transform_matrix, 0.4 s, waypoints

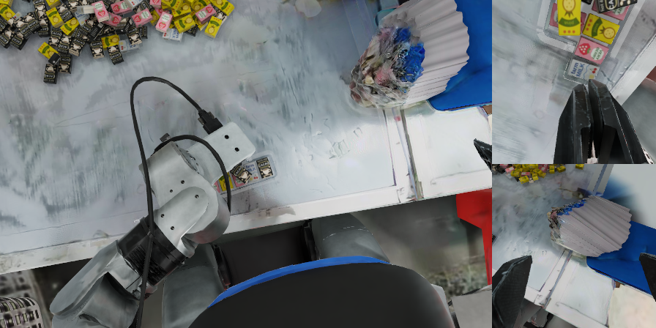R 165 -287 218, 76 29 -58, 35 -94 0, 82. L 202 68 49, 2 -7 -100, -91 -41 1, 0. Camera 98 24 834, 15 -4 -99, -24 -97 0
right matrix: 0.538 0.355 0.765 0.165 0.203 -0.935 0.291 -0.287 0.818 -0.001 -0.575 0.218; gripper: 0.082
left matrix: 0.412 -0.911 0.023 0.202 -0.908 -0.413 -0.067 0.068 0.071 0.007 -0.997 0.049; gripper: 0.000

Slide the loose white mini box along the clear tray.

left matrix: 0.407 -0.913 0.025 0.205 -0.910 -0.408 -0.068 0.066 0.072 0.005 -0.997 0.023
